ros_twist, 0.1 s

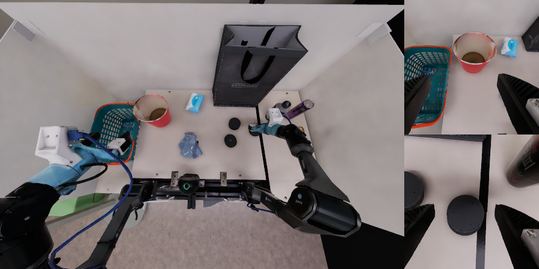R 351 -361 66, 48 4 -88, 6 -100 -1, 87. L 212 284 320, 76 -2 -65, 0 -100 4, 94. Camera 110 -25 690, 28 0 -96, 1 -100 0

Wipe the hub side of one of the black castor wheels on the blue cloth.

right_twist: {linear: {x: -0.005, y: 0.005, z: -0.082}, angular: {x: 0.00, y: 0.00, z: 0.00}}
right_gripper: {position: 0.086}
left_twist: {linear: {x: 0.000, y: 0.000, z: 0.000}, angular: {x: 0.00, y: 0.00, z: 0.00}}
left_gripper: {position: 0.094}
